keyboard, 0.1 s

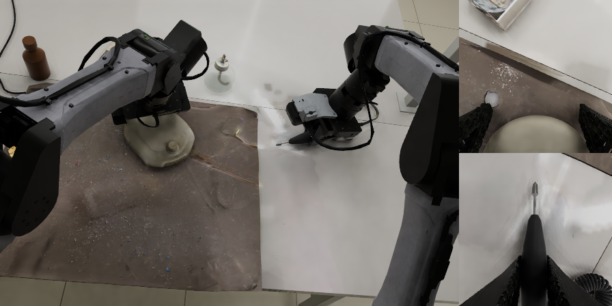R 285 682 453, -26 96 -10, -31 1 95, 27. L -53 682 484, -15 91 37, 94 1 35, 93. Camera 699, 14 86 50, 99 -16 0

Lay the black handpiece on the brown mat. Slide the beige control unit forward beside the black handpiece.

R> x18 L> d2 s8 e2
